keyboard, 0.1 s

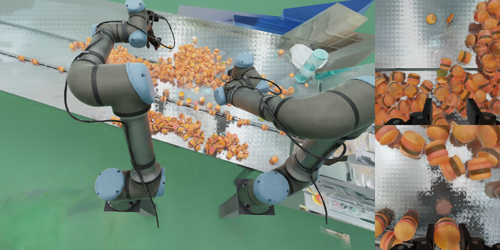R 243 950 642, 0 100 -1, 99 0 -12, 32. L -187 815 918, 10 95 29, 95 0 -32, 43. Camera 999, 1 88 47, 100 -1 0

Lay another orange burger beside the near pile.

R> d13 r7 s25 e1 x32
